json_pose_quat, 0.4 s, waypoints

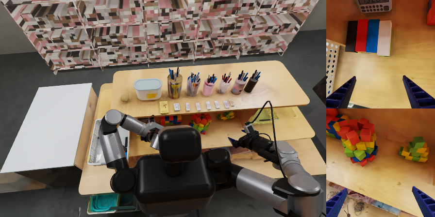R 240 -419 204, 75 30 -59, 37 -93 0, 103. L 332 108 94, 50 24 -83, 10 -97 -22, 79. Camera -180 44 1151, 57 -4 -82, -10 -100 -2
{"right": {"position": [0.240, -0.419, 0.204], "rotation": [0.086, -0.877, -0.167, -0.443], "gripper": 0.103}, "left": {"position": [0.332, 0.108, 0.094], "rotation": [0.121, -0.957, -0.019, -0.264], "gripper": 0.079}}

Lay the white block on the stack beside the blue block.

{"left": {"position": [0.324, 0.108, 0.098], "rotation": [0.117, -0.956, -0.022, -0.268], "gripper": 0.080}}
